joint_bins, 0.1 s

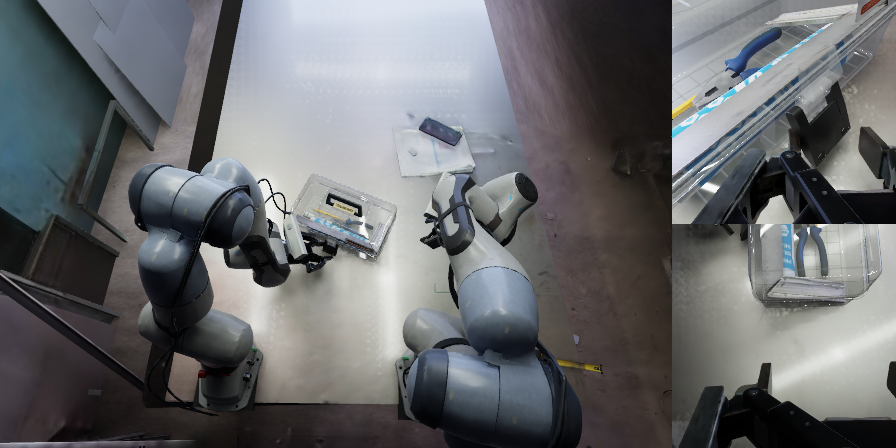R joints -19 -40 10 -165 37 124 80, 339 -262 235, 16 39 -91, 92 -39 -1, 88. L joints -14 16 -6 -159 -129 128 -4, 340 28 36, 31 -79 -53, -93 -37 0, 51. Camera -169 -17 1214, 46 1 -89, 5 -100 1

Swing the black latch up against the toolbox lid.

128 128 128 128 128 128 128 254 128 123 128 124 129 128 127 145
